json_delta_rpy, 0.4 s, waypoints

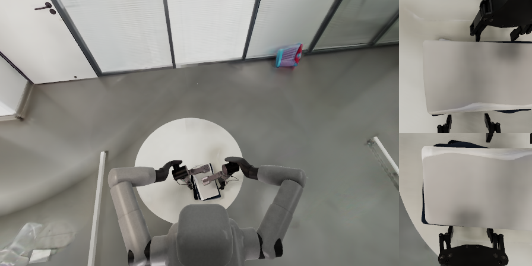R 345 -130 66, -5 19 -98, 96 28 0, 71. L 360 58 65, 5 -17 -98, -96 -27 0, 71. Camera 42 16 1321, 47 -3 -88, -6 -100 0

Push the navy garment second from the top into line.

{"right": {"position": {"x": 1.7, "y": -1.8, "z": -10.1}, "rotation": {"roll": 5.9, "pitch": 1.8, "yaw": -0.2}}, "left": {"position": {"x": -2.2, "y": -1.7, "z": -9.4}, "rotation": {"roll": -6.0, "pitch": -1.8, "yaw": -0.2}}}
